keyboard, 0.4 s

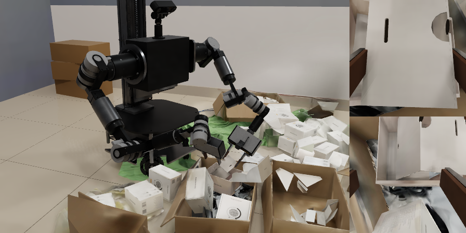R 177 694 1321, 24 84 48, 80 10 -59, 66. L 270 731 1372, -57 76 -30, -75 -34 57, 63. Base. Camera 947, 0 34 94, 100 0 0

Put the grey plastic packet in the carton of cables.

R> a3 r18 s19 k2 e8 j3 L> d2 r64 w4 x6
